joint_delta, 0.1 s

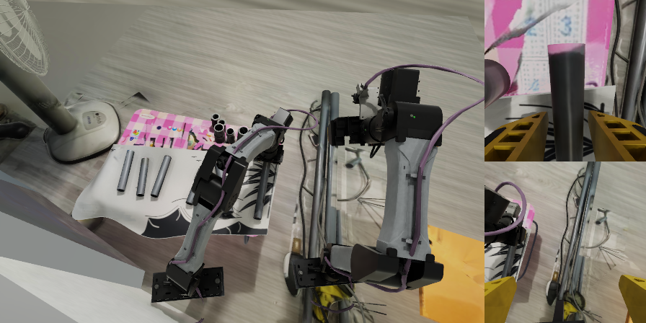R joints -14 77 98 -82 -5 -10, 277 -264 321, 50 -3 -87, -5 -100 1, 94. L joints -37 133 105 -53 -4 -21, 389 -75 23, 17 -5 -98, -28 -96 0, 38. Camera -92 39 904, 48 -2 -88, -9 -100 -2

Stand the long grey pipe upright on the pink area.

L499496489508498499462
